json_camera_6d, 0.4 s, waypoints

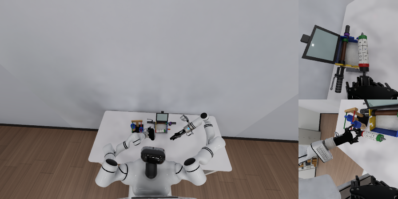R 203 337 1013, -73 61 30, 58 33 74, 36. L 22 319 1174, 38 6 92, 6 99 -9, 26. Camera 1281, 0 -63 -78
{"right": {"position": [0.203, 0.337, 1.013], "rotation": [-0.353, -0.722, 0.596, 0.581, 0.330, 0.744], "gripper": 0.036}, "left": {"position": [0.022, 0.319, 1.174], "rotation": [0.925, -0.088, -0.370, 0.061, 0.994, -0.085], "gripper": 0.026}}

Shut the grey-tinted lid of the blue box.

{"right": {"position": [0.203, 0.337, 1.013], "rotation": [-0.352, -0.721, 0.597, 0.581, 0.331, 0.743], "gripper": 0.038}, "left": {"position": [0.036, 0.302, 1.179], "rotation": [0.942, -0.023, -0.336, 0.012, 0.999, -0.032], "gripper": 0.000}}
